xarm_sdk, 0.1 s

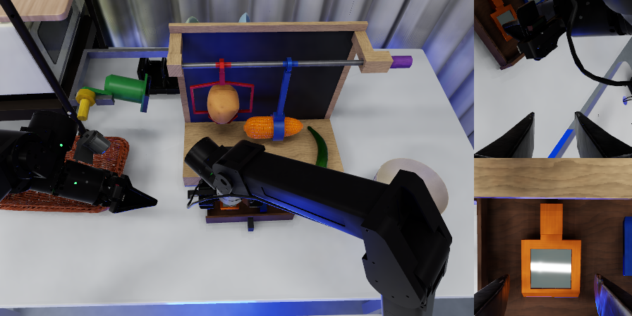R 318 -14 44, 30 1 -95, 3 -100 0, 55. L 250 135 176, 2 -79 -61, -49 -54 68, 27. Camera -4 -4 699, 55 -4 -84, -3 -100 3
right.set_servo_cartesian([317.9, -14.2, 43.6, 179.8, -17.5, 1.8])
right.set_gripper_position(534)
left.set_servo_cartesian([249.6, 135.2, 176.2, 131.9, -23.3, -18.2])
left.set_gripper_position(262)

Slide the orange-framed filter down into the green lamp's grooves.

right.set_servo_cartesian([318.1, -12.9, 30.7, 180.3, -17.7, 1.6])
right.set_gripper_position(544)
left.set_servo_cartesian([249.6, 135.3, 176.4, 132.0, -23.3, -18.2])
left.set_gripper_position(270)
